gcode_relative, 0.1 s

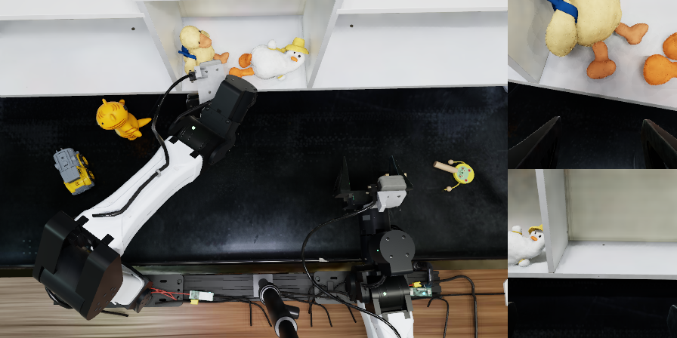R 246 -240 187, 100 0 0, 0 -100 0, 92. L 406 71 162, 74 13 -66, 16 -99 -1, 50. Camera 58 -2 880, 25 -2 -97, -2 -100 1

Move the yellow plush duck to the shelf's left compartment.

T2 G91 G1 X7.7 Y1.0 Z-6.1 A0.0 B0.0 C0.0 S49.9
